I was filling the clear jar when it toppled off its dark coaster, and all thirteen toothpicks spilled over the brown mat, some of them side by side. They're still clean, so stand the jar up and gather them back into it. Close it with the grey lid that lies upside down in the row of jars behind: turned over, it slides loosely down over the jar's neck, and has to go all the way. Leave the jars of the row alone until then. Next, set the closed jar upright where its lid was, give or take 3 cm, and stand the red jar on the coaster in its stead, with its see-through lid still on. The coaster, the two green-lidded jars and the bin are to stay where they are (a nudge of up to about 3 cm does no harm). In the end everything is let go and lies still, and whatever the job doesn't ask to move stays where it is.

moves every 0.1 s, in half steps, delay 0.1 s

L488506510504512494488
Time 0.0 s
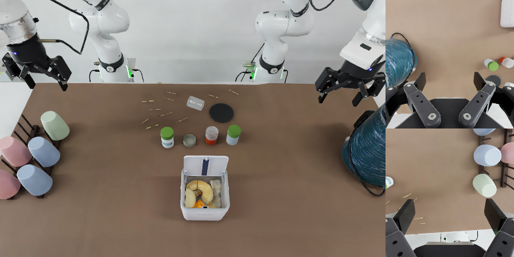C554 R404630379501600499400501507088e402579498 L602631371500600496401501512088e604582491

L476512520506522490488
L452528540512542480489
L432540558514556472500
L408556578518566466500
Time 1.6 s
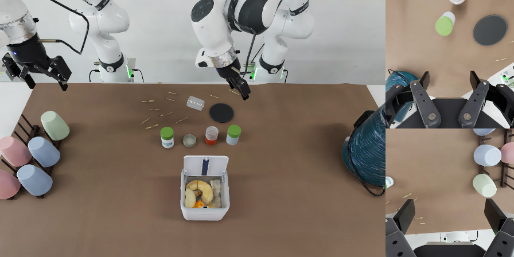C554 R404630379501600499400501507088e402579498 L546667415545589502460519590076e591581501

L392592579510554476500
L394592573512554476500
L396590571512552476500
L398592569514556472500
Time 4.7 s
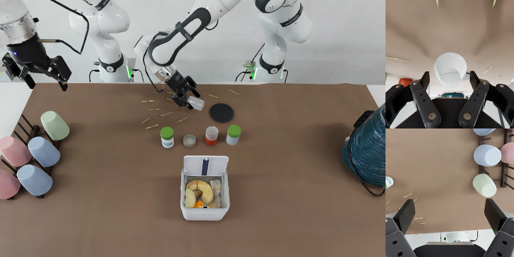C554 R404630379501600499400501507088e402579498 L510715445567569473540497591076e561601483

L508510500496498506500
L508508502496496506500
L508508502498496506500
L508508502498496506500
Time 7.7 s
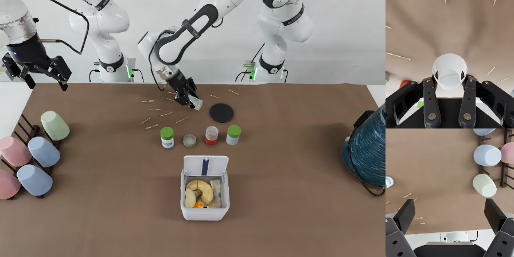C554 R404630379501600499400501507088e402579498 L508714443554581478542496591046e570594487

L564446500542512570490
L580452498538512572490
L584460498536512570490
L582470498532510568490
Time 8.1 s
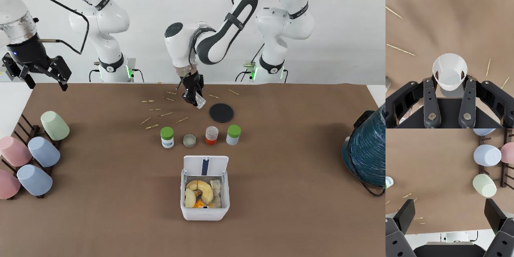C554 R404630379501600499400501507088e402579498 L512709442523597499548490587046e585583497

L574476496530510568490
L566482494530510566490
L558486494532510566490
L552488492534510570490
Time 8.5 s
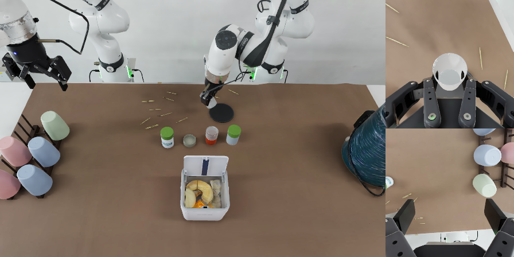C554 R404630379501600499400501507088e402579498 L524707441489598518556491582046e593579509

L550490494540510574490
L548498492538510572490
L544508486536510568490
L524518484526506548490
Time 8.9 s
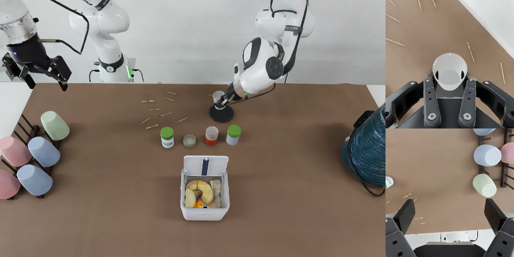C554 R404630379501600499400501507088e402579498 L535707440459583538563495578046e597579504

L502518482516504532490
L482510484508502520490
L470498490504500516490
L472490494500500514490
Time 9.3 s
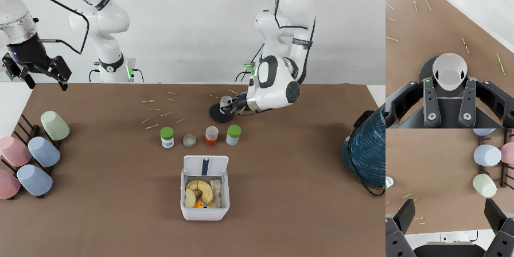C554 R404630379501600499400501507088e402579498 L540712439450573546565496576046e598581494

L474488494500498512490
L476490496498498512490
L476494496500498510490
L478496496500498510490
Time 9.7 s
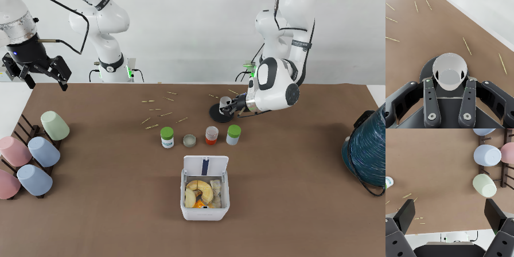C554 R404630379501600499400501507088e402579498 L539712439449573547565497576046e598582492

L478500496498498510490
L478500494498498510490
L478500492498498510490
L478502492498498510490
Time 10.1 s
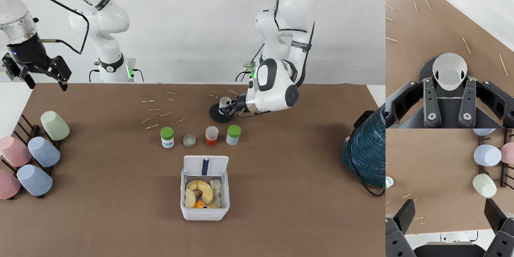C554 R404630379501600499400501507088e402579498 L539713439449572547565496576046e598582492

L478502490496498510490
L478502490496498510490
L478500490496498508490
L478500490496498508490
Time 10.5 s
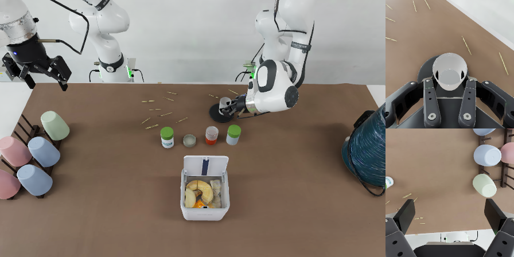C554 R404630379501600499400501507088e402579498 L539714440449572548566496575046e598583491

L478500490496496508490
L478500490496496508490
L478500490496496508490
L478500490496496508490
L482500494498498508490
L488500498
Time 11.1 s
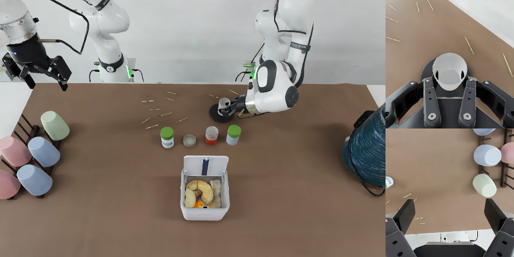C554 R404630379501600499400501507088e402579498 L538714439447571546564499576046e597583491

L492500498
L494500500
hold
hold
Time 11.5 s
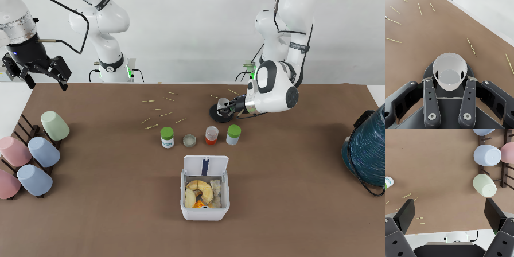C554 R404630379501600499400501507088e402579498 L537714438446570545564500577046e597583490

hold
hold
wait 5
L500500500500500498524
L500500500500500498524
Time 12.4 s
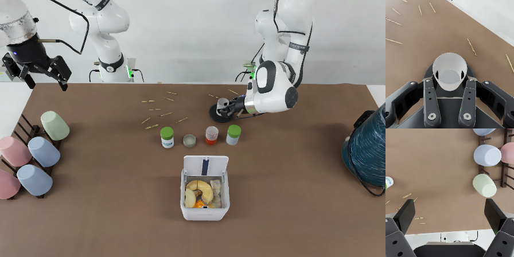C554 R404630379501600499400501507088e402579498 L536714438446570546564500576046e597583490

L504496496500500498524
L510492492500500498517
L524480480500500500505
L540468470
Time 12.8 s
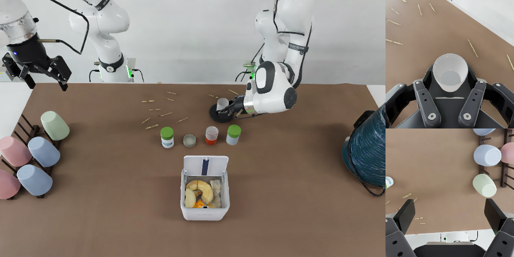C554 R404630379501600499400501507088e402579498 L536714438446570546565501576070e597583490

L552446462500498496500
L560426460500496492500
L526400474496484478460
L488378490494472466460
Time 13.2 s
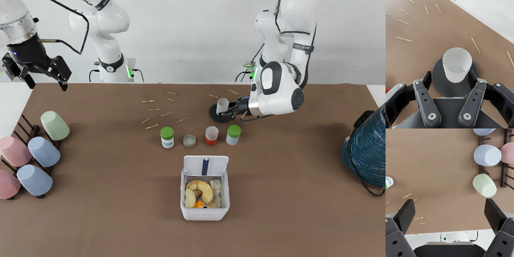C554 R404630379501600499400501507088e402579498 L538710432444570544563501578069e598583491

L430378520490464456460
L390392539486460448472
L368424551482460448487
L368454555484462452500
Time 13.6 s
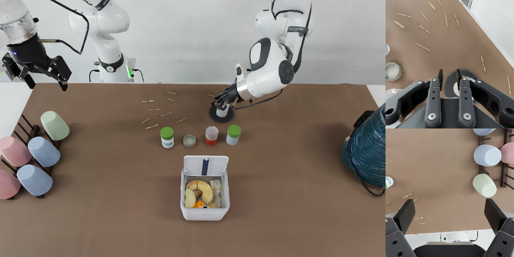C554 R404630379501600499400501507088e402579498 L520692432452582531545492589024e597579504

L376480549484464458500
L380492537486466460500
L374500525486466462500
L364508519488466464500
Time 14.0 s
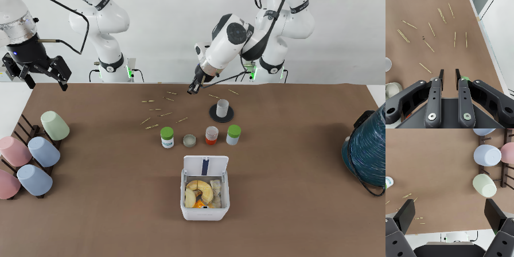C554 R404630379501600499400501507088e402579498 L497690442466592518527491596024e592579509

L354520515490466466500
L348532511490466468500
L346548507490464468500
L346560503490462466500
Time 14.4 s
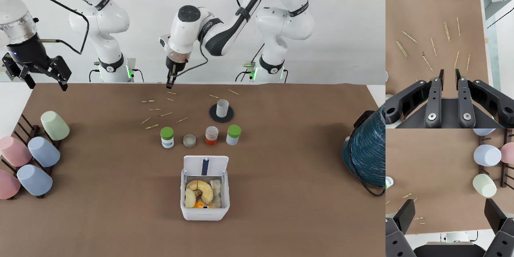C554 R404630379501600499400501507088e402579498 L474693450481598508509493599024e582584499

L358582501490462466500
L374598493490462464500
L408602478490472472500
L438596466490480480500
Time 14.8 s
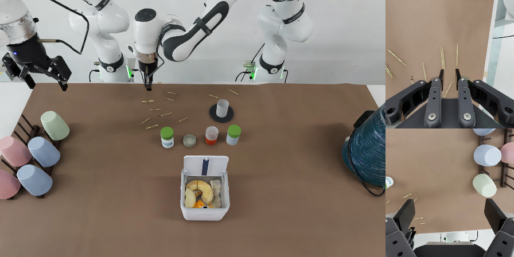C554 R404630379501600499400501507088e402579498 L455706457493600505494494600024e567595486

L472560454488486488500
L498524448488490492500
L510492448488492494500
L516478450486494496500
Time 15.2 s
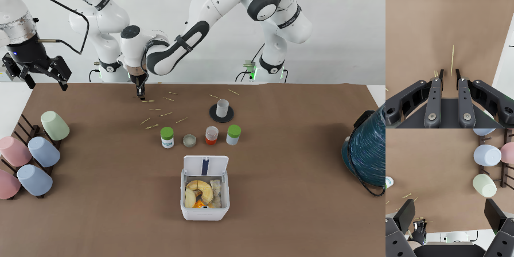C554 R404630379501600499400501507088e402579498 L447721457498600507489493599024e555607481

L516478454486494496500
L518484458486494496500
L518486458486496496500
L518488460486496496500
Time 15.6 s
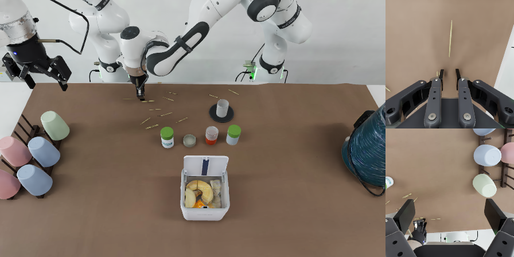C554 R404630379501600499400501507088e402579498 L447721457498600506489494599024e555608481

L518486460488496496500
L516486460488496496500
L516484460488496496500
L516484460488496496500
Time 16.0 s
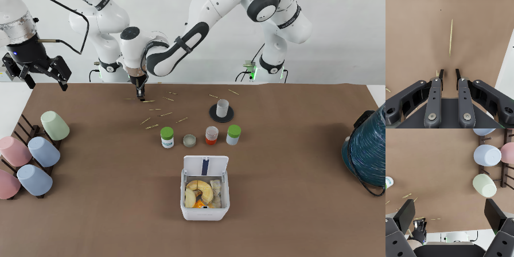C554 R404630379501600499400501507088e402579498 L447721456499600505489494599024e555608481

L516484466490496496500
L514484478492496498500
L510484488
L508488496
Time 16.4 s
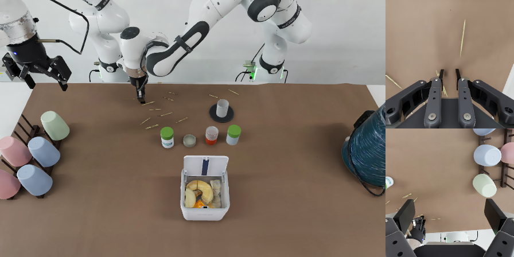C554 R404630379501600499400501507088e402579498 L448720452499600501487499599024e555607481

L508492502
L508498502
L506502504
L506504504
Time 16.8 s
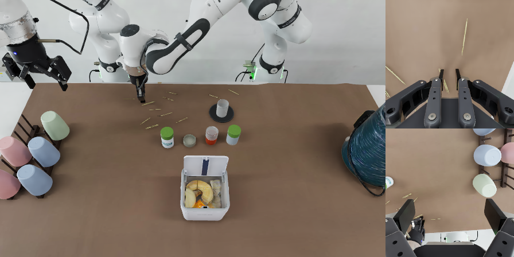C554 R404630379501600499400501507088e402579498 L449718451500600500487500599024e556607481

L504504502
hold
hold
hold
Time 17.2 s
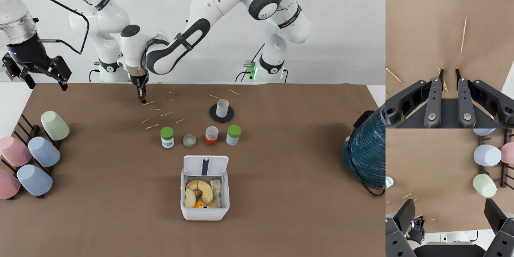C554 R404630379501600499400501507088e402579498 L449719452501600500487500599024e556606481

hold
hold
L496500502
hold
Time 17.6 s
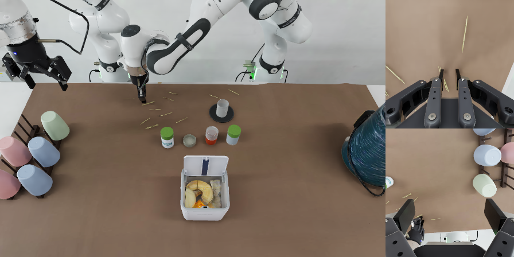C554 R404630379501600499400501507088e402579498 L449719451500600500486500599024e556606481

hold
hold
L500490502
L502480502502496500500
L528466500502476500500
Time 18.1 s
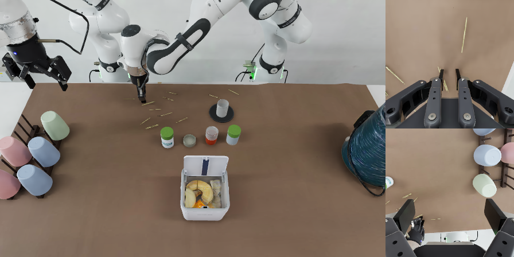C554 R404630379501600499400501507088e402579498 L449718451500600500486500599024e556606481

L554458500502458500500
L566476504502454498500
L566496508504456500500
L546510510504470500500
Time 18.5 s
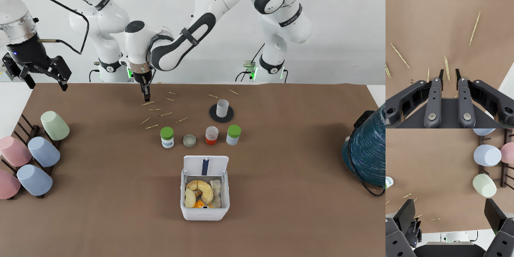C554 R404630379501600499400501507088e402579498 L456714450500600498467502594024e560601483

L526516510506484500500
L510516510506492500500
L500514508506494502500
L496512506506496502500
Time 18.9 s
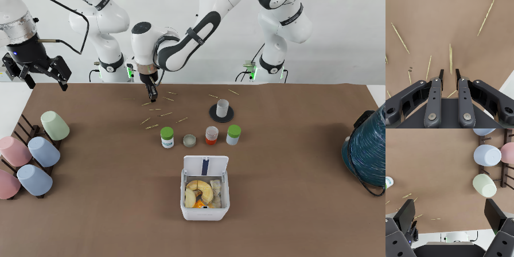C554 R404630379501600499400501507088e402579498 L460717451501600498462502592024e562599484

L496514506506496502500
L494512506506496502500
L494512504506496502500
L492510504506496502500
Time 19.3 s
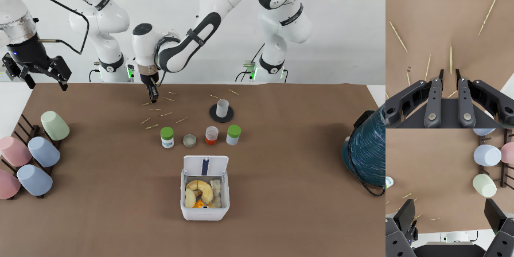C554 R404630379501600499400501507088e402579498 L460718451501600498461502592024e563599484

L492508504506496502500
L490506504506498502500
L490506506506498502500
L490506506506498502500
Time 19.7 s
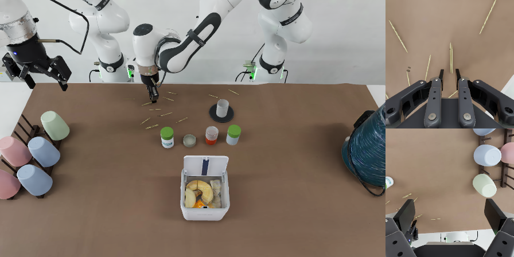C554 R404630379501600499400501507088e402579498 L460718451500600498461502592024e563599484

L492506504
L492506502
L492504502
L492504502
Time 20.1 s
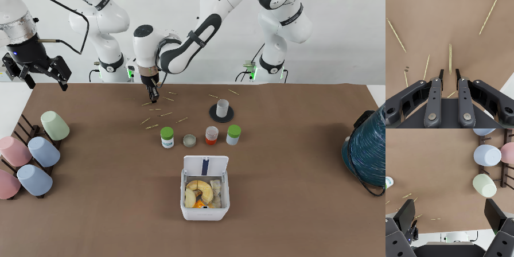C554 R404630379501600499400501507088e402579498 L460718451500600500459500591024e562599484

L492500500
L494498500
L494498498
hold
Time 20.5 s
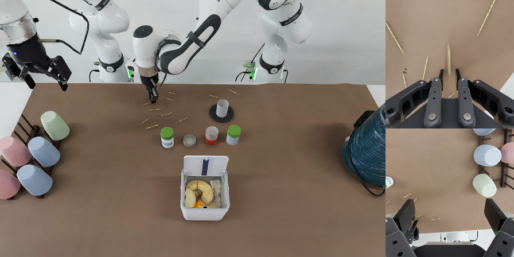C554 R404630379501600499400501507088e402579498 L459719452499600501460499592024e562600484

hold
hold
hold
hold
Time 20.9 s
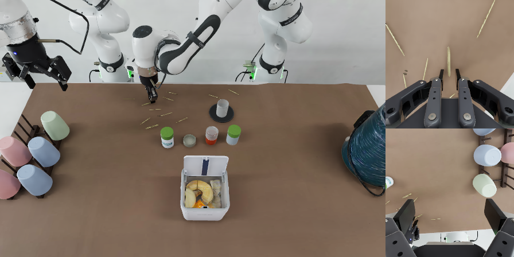C554 R404630379501600499400501507088e402579498 L459719451499600501460499592024e562600484

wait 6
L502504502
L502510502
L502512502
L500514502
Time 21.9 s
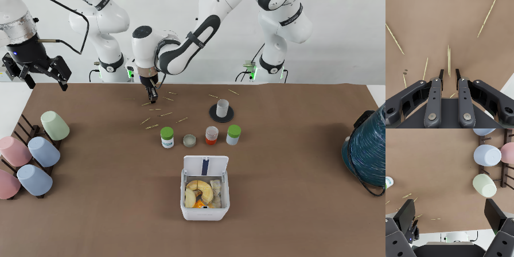C554 R404630379501600499400501507088e402579498 L459719451500600501460499592024e561600484

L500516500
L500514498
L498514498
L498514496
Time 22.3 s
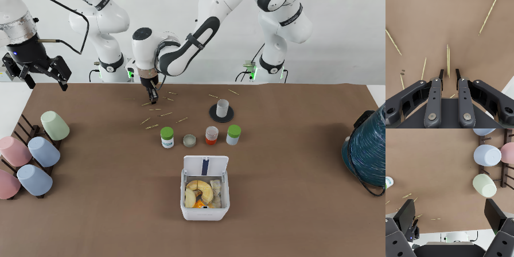C554 R404630379501600499400501507088e402579498 L460721452501600502460499592024e561601483

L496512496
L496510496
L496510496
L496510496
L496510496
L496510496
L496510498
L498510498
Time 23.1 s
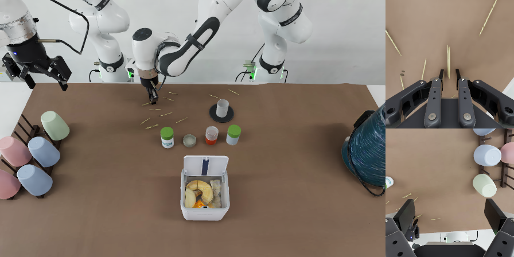C554 R404630379501600499400501507088e402579498 L459721451500600501460499592024e561601483

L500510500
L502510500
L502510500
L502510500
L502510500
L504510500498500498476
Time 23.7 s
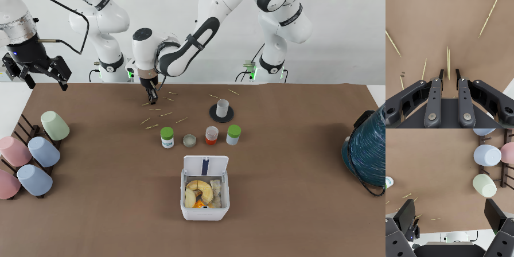C554 R404630379501600499400501507088e402579498 L459721451499600501460499592024e561601483

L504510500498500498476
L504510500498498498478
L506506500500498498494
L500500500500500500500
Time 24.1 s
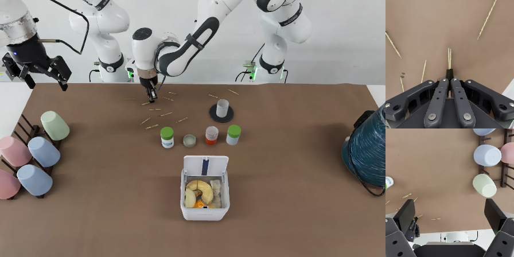C554 R404630379501600499400501507088e402579498 L459721451499600501461499592003e561601483

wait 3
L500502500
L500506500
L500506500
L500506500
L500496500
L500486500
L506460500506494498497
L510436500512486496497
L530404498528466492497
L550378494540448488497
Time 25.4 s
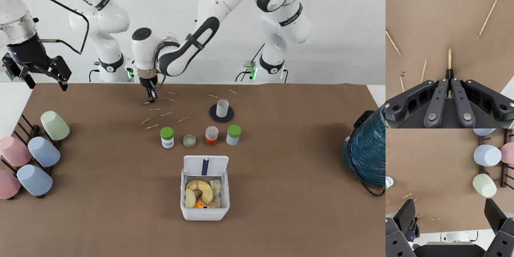C554 R404630379501600499400501507088e402579498 L459720452500600503458497591003e561601483

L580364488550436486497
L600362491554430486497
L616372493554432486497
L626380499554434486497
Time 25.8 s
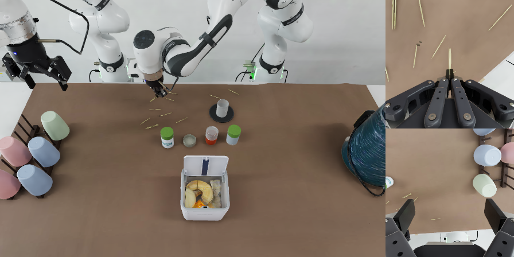C554 R404630379501600499400501507088e402579498 L472704447502595531428480567003e569597481

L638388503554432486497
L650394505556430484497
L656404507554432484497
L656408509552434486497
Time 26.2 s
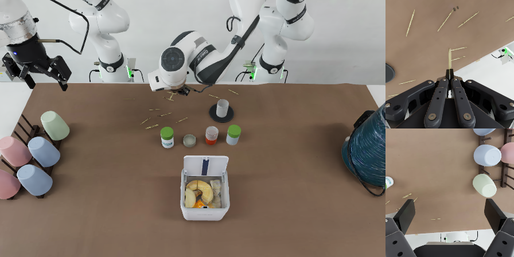C554 R404630379501600499400501507088e402579498 L489694444496585553411473536003e578593480

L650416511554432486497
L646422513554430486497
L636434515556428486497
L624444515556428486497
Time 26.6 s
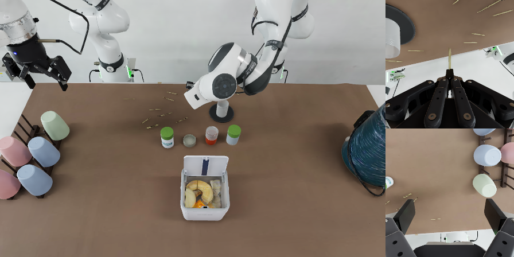C554 R404630379501600499400501507088e402579498 L516685440478567571403478490003e589588481

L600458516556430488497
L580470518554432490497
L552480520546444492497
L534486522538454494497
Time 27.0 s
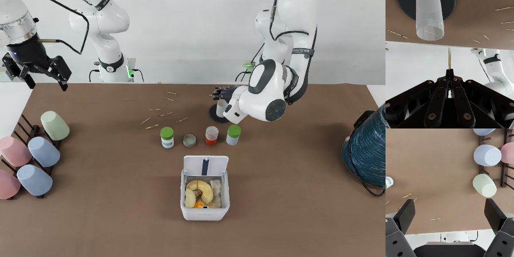C554 R404630379501600499400501507088e402579498 L532686439457550575412493453003e596587481

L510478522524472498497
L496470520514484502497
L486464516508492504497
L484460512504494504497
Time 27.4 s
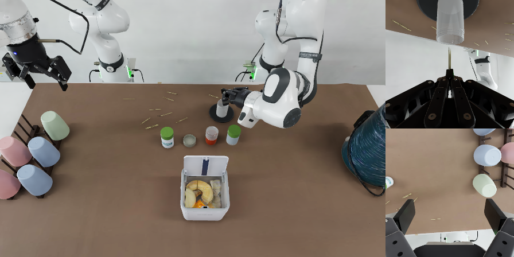C554 R404630379501600499400501507088e402579498 L535688440450545574417500444003e598587480

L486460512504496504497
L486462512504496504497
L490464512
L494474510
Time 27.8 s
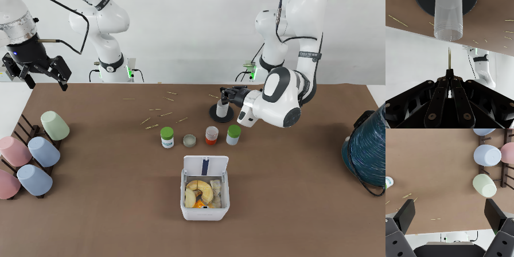C554 R404630379501600499400501507088e402579498 L533685440449543574418501443003e598587481

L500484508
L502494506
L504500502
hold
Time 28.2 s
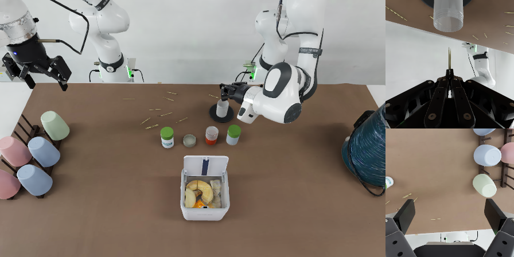C554 R404630379501600499400501507088e402579498 L533683442448543574418500442003e598586483

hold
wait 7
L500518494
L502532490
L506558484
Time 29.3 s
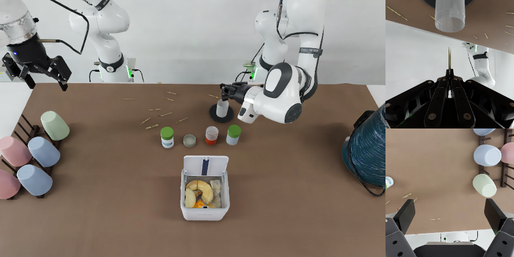C554 R404630379501600499400501507088e402579498 L534684442448542574418501442003e598586482

L512582476
L514590474
L516592474
L516570478
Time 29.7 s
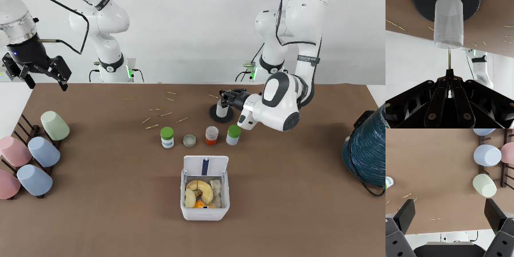C554 R404630379501600499400501507088e402579498 L534693440446541574419501441003e598589478

L514550482496504500497
L514530486494506500514
L514518488494506498509
L512504490492508498509
